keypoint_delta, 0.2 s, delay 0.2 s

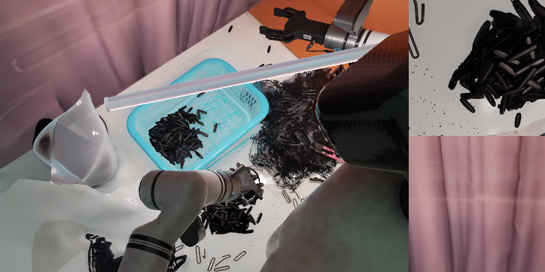R 161 642 611, -81 26 53, 55 2 83, 62. L 113 745 247, 49 81 31, -51 -2 86, 13. Camera 789, 0 90 43, 100 0 0

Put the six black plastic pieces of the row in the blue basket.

L503514498505499495501498503
